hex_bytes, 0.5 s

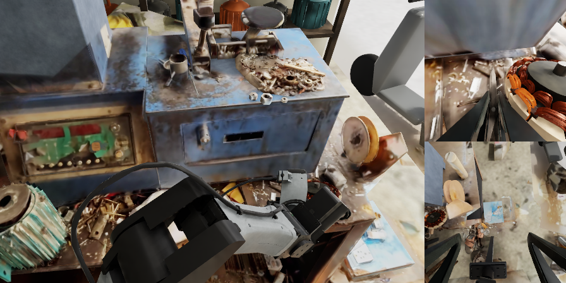R 568 328 412, -6 88 48, 99 0 12, 98. L 182 619 391, 12 62 77, 99 -9 -8, 14. Camera 634, 1 72 69, 100 -1 0

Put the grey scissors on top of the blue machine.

8008008008008008000008D26E84C489C7B87D4FFF
